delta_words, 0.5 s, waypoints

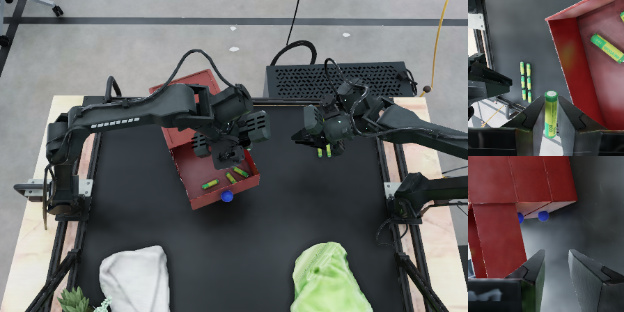R 158 853 441, -83 56 2, 56 83 0, 19. L 25 787 395, 53 84 8, -85 53 0, 9. Camera 1037, -1 91 42, 100 1 0

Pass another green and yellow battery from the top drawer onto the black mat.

R left 18 up 22 near 9 tipleft 9 open 1 L right 14 up 4 near 1 cw 1 tipright 5 close 9
